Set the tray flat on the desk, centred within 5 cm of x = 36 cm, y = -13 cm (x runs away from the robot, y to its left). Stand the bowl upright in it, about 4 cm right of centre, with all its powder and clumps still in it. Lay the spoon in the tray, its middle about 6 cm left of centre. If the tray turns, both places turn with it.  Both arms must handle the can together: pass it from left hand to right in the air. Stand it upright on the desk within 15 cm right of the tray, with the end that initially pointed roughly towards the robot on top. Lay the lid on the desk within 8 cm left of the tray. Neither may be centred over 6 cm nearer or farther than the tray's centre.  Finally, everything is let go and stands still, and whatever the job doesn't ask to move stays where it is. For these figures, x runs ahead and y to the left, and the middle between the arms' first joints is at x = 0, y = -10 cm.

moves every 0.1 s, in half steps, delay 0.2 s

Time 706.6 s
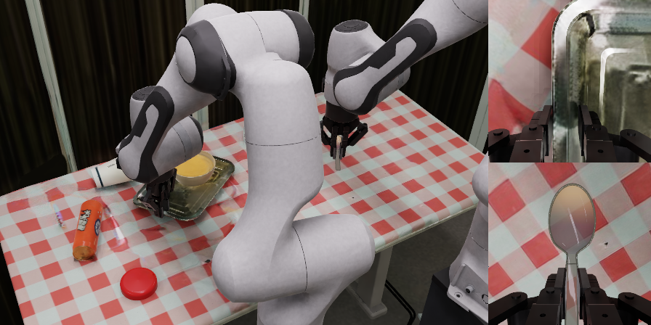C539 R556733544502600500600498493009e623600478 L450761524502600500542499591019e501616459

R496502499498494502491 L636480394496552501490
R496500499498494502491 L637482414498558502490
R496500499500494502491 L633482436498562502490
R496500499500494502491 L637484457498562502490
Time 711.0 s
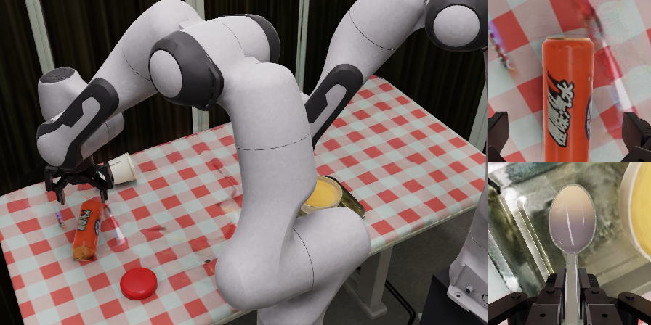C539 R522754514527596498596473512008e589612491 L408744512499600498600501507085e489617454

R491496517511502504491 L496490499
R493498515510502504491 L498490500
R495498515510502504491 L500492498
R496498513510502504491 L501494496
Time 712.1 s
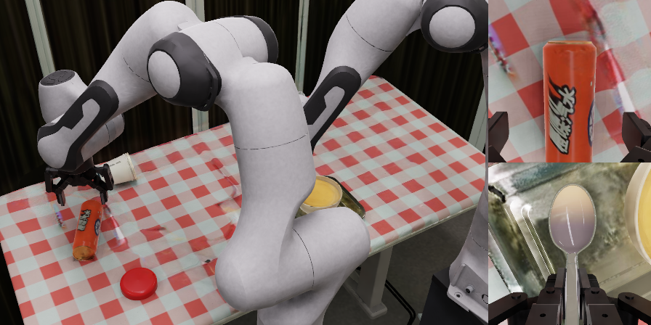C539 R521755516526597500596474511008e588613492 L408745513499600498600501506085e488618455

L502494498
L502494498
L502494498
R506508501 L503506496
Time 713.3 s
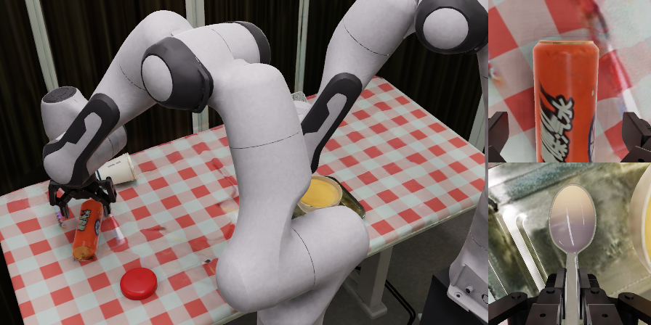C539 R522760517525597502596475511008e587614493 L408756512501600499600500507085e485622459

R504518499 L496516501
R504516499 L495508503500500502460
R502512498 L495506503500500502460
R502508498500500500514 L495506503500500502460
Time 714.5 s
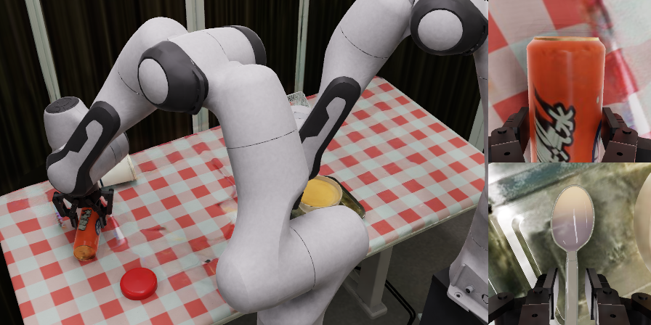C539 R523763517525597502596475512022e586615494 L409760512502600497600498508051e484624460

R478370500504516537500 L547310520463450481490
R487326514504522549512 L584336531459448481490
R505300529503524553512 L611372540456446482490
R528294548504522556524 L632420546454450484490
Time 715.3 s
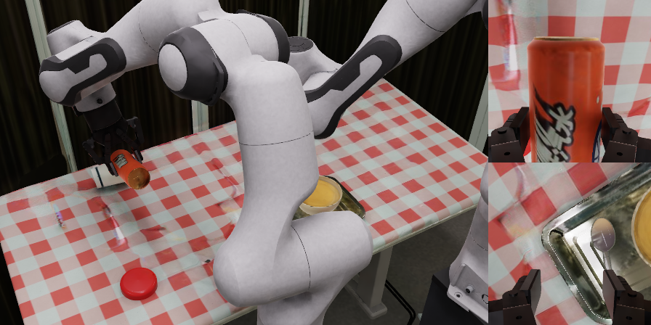C539 R515727526486599505599515493048e612602481 L436726524534591477582483554051e493619460

R536332559505518554513 L647476566460450483490
R528356548504516549522 L649474567460450483490
R520376536504512545511 L651472567461452481490
R504422521503510539510 L647470564461452481490
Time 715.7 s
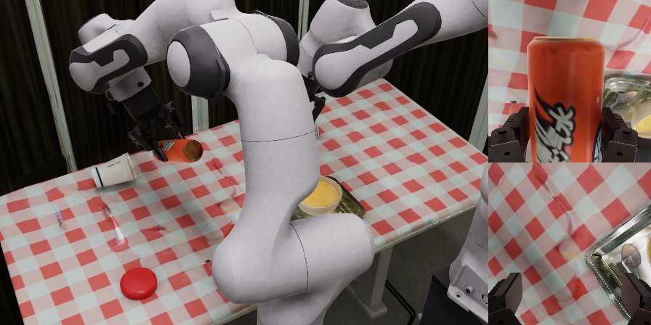C539 R519702539461591512590541482074e630600471 L462723535552581473565484574051e496622464

R492458513502508535500 L643472562461454481490
R485494503501504527500 L623474552464460486490
R484514499501502518500 L604478543466466488490
R490518498502498511500 L572482529473476491490
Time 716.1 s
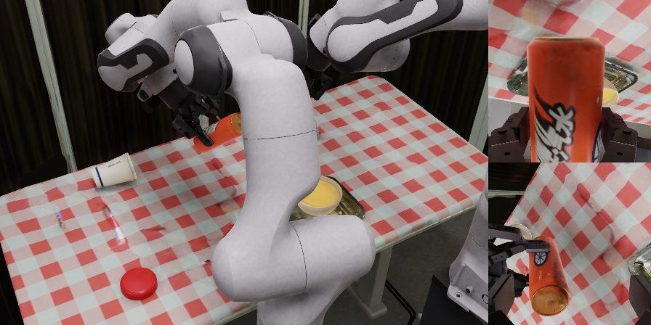C539 R519690545444581517578558477085e638600469 L485720546567570476544489589051e499624467

R494514499 L549484519477482494490
R496510501 L523488508482488499490
R498504502 L508490501486492502490
R498504502 L502492498487494502490
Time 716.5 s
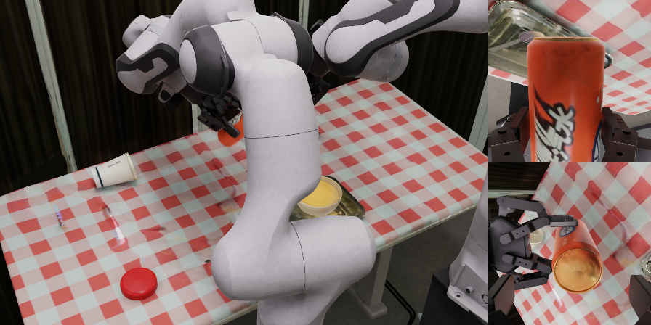C539 R518691545440578518574563476085e639600472 L497718551574564478533495594051e501625469

R498504502 L502492498487496502490
R498504502 L502492498487496502490
R498504502 L502492498489496502490
R498504502 L502492498489496502490
R498504502 L502492498489496502490
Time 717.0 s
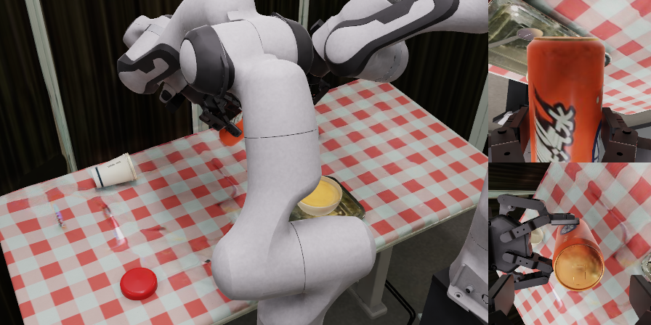C539 R517691545440578518574563476085e639600472 L498718551574563478532496595051e501625469

L502492498489496502490
L502492498489496502490
L502492498490498500490
L500496498494498501490
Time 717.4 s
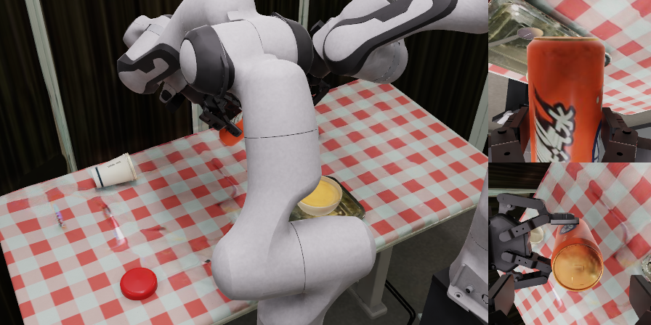C539 R517692545439577518574563477085e638600473 L498718551574563478531497595051e501625469

hold
L498504498
L498504498
L498504498
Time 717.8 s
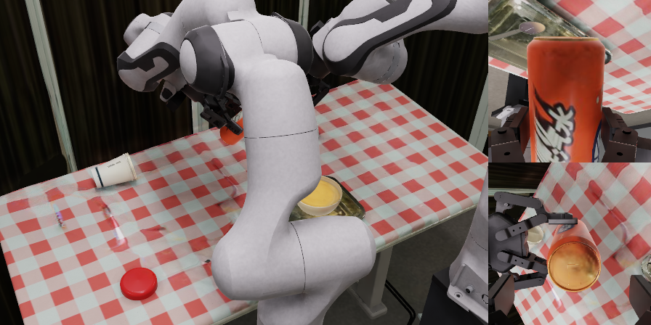C539 R517692545439577518574563478085e638600473 L498717551574563477530499595051e501625469

hold
hold
hold
hold
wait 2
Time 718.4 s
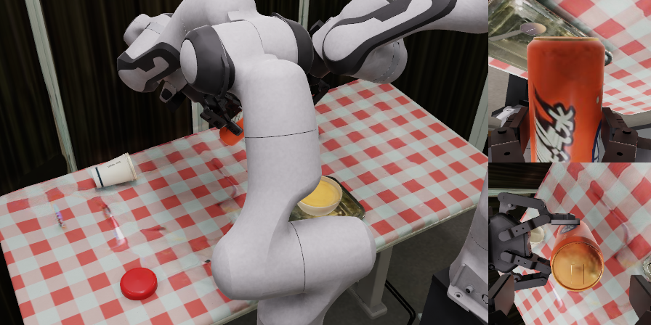C539 R517691545439577518574564478085e638600473 L498717551574563477530500595051e501625469

hold
hold
R489516502
R479532506
R461558513
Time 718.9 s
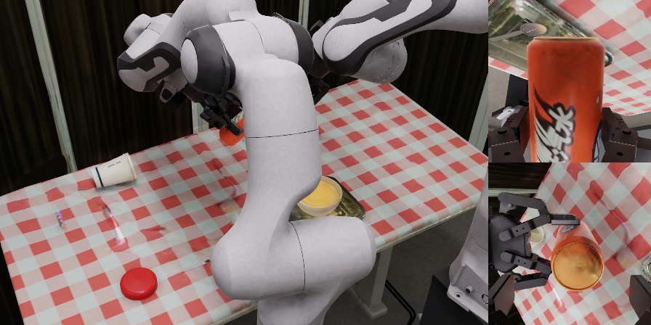C539 R517692545439577518574564477085e637600473 L498718551574563477530500595051e501625470

R446578521
R448574521
R453560522
R468532519
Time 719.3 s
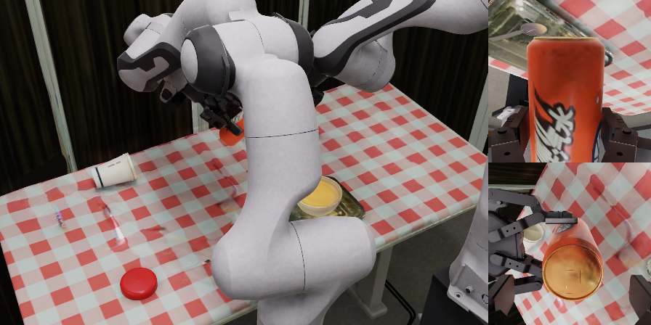C539 R513699545438577516573564477085e631600478 L498717551574563477530500595051e501625470

R483510515
R494496511502502502460
R501490506501502504460
R504490503502502502460
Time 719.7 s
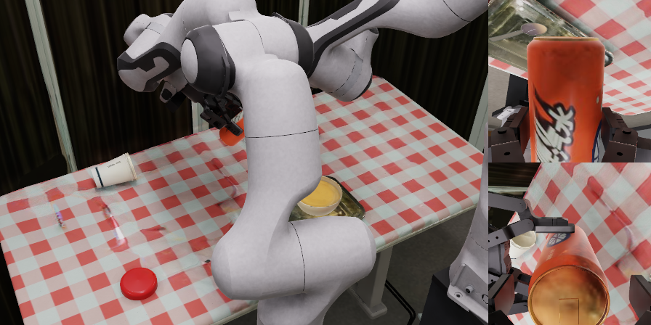C539 R508706547440578517575563478083e620601481 L498717551574563477530500595051e501625470

R502492500502502502460
R502494498500502502460
R502494498500502502460
R502494498500502502460 L500498500500500500534
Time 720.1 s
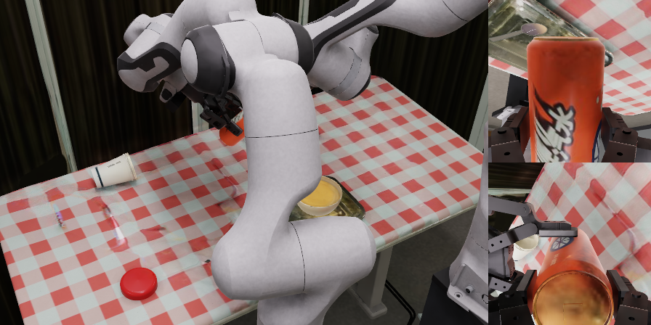C539 R508705548439577518574563478051e620601481 L498718551574563476530500595051e501625470

R502494498500502502460 L500498500500500500534
R502494498 L500498500500500500534
R502494498 L498498500500500500527
R502492498 L485492503500500502514
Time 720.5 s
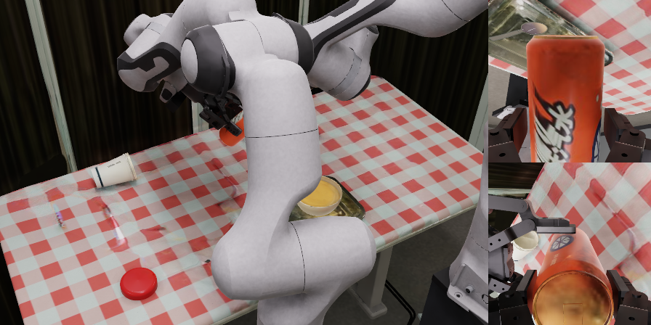C539 R508706548439577518574563477051e620601481 L498717551574563476530500595065e501625470

R502492498 L472482507
R502492498 L443460514
R502492498 L414444517
R517492505500500498490 L402464491507514505500
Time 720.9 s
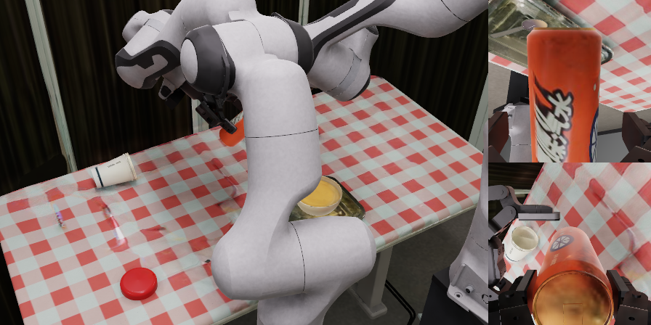C539 R508706548439577518574563477051e619601482 L497713552574562476530500595085e500625469

R533494510499500494490 L399494462515528509500
R573498523495500485490 L407538419522546514500
R608500531490502478490 L416566388527558517500
R644500535486502473490 L424574367531564518500
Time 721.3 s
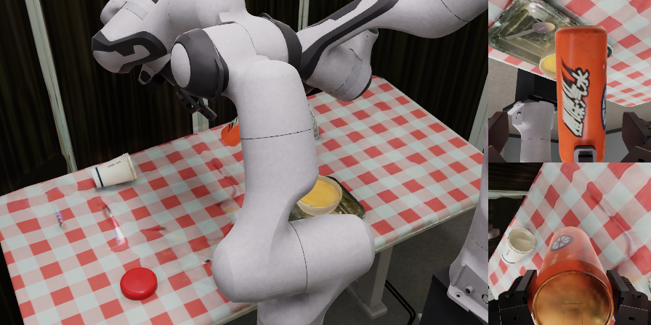C539 R510707551443580519577560478051e621601482 L483707549571565475537495593085e497625468

R664492535484500473490 L430574354536564516500
R674486528485500471490 L436566345536564516500
R675486521485500469490 L439560337538566517500
R674492506486502465490 L442558335538566517500
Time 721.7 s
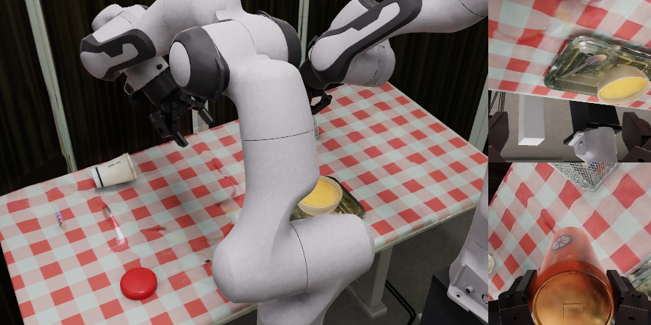C539 R528711559455588515584547475051e626600481 L472716535559573466561487578085e497622465

R671502496486502463490 L444560334540568517500
R668514471486502463490 L446560334540568517500
R667522452488504463490 L446562336538570517500
R653532436490504462490e548506425 L448560336538570517500
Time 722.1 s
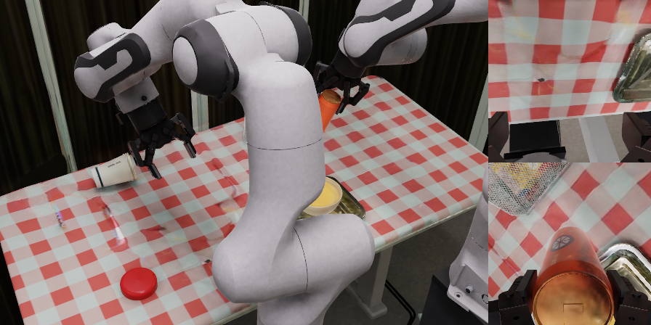C539 R552713564471596508592530473051e635600477 L461725515543583465582481554085e499613453

R643538424490504462490e539506426 L447560340538572517500
R609546432494504466490 L448558343538572517500
R580552447495504471490 L450558345540572517500
R551542466498504477490 L453556352540572517500
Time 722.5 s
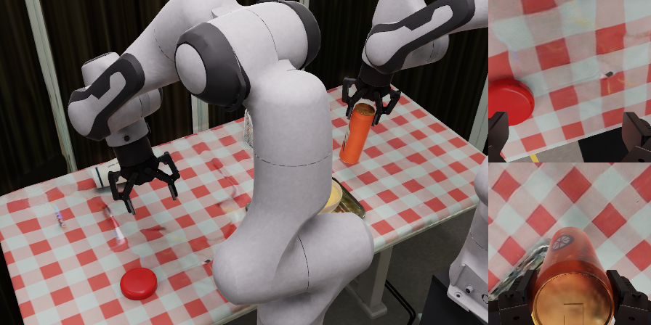C539 R573720558489599500595511472051e638600472 L450734493526592470595480524085e501606440

R534532480499504482490 L456556356539574519500
R524518492500504486490 L465556374535570518500
R520512501502504488490 L476556394534568516500
R520506503504504490490 L490564429528560515500
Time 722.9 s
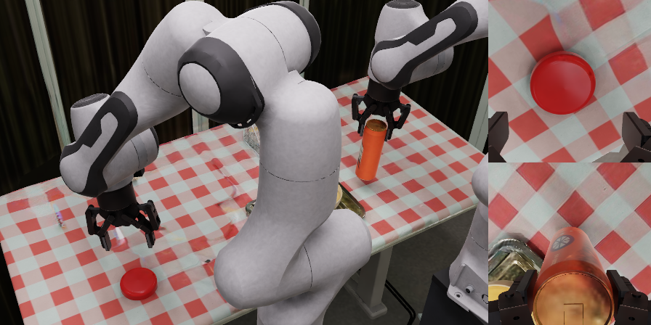C539 R578726552496600497596503472051e638600471 L439743472511598482599487491085e502603428

R519502505504504490490 L501570458524554514500
R519500505506504491490 L511564486518542511500
R519500505506504491490 L513560494511534508500
R517500505506504491490 L511552498503524507500
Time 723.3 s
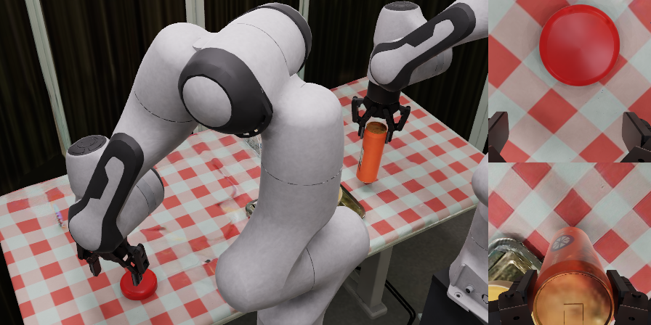C539 R579727552497600497596502472051e637600472 L435750460502600496594497467085e500603424

R517500505504504490490 L508546501499518506500
R517500505504504490490 L506540499497516506500
R517500505504504490490 L504538499497514504500
R517500505504504490490 L503528496499512504500
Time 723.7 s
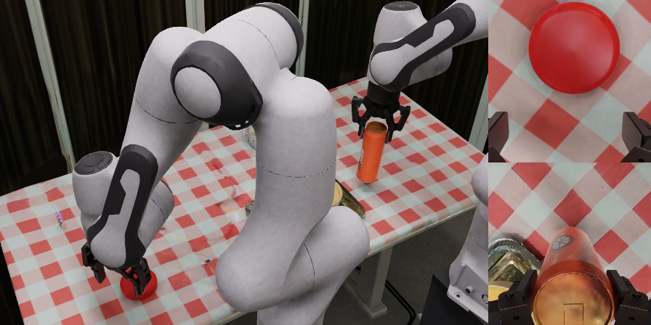C539 R579727552497600497596502472051e637600472 L436756460500600499592499460085e498604429

R517500505504504490490 L501522496499512504500
R516500503503502492490 L498516498499512504500
R512502500 L500512500499512504500
R509502497 L500512500499512504500
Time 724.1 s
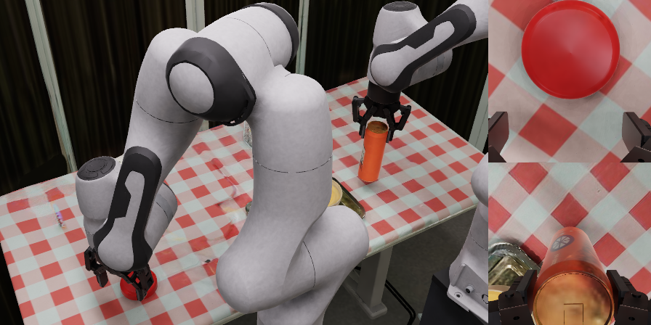C539 R580727553499600498596500471051e637600472 L437759460501600499592499460085e497605432

R507502497 L500512500499512504500
R507502497 L500512500499512504500
R505502497 L500512500499512504500
R505502497 L500512500499512504500
R505500497 L500512500499512504500
R505500497 L500512498497510504500
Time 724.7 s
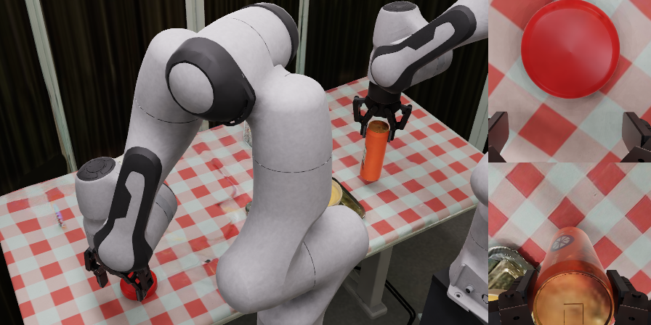C539 R580727553500600499596499471051e636600471 L437759460500600499591499459085e496605432

R505500497 L502510498498506502500
R505500497 L503506496
R505500497
R505500497
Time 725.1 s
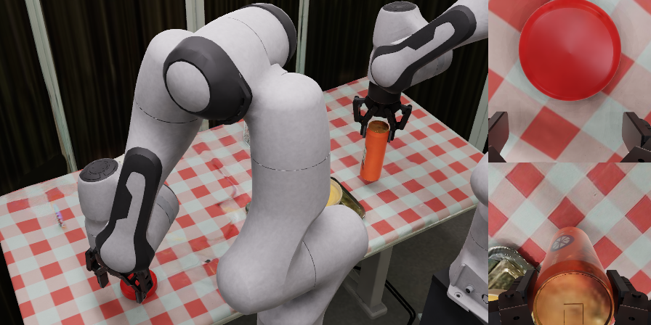C539 R580727553500600499596499471051e636600471 L437760460499600499590500456085e496606434

R505500497
R503500496
hold
hold
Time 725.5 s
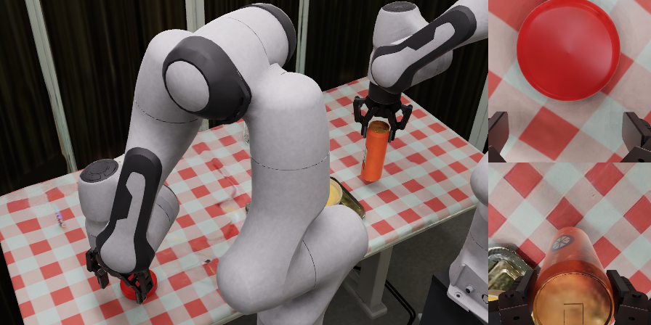C539 R581727553501600499596499470051e636600471 L437761460499600498590500456085e495606434

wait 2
R500510498 L502506500
R500520500 L502516500
R500528500 L502526500
R499532504 L502536498
R497532508 L500536498
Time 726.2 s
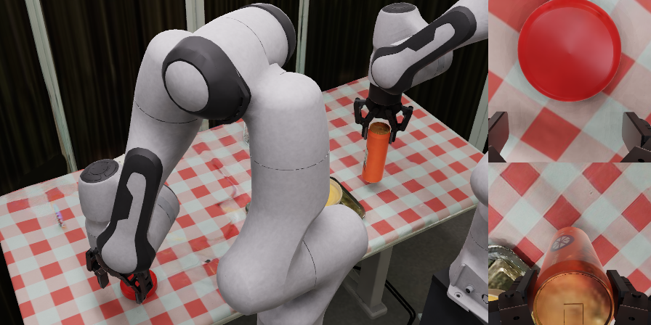C539 R581728552502600498596498471051e636600472 L437761460499600499589501455085e495606435

R496530510 L498536500
R496526511 L493524503
R496522510 L491514505
R496516510 L495506517
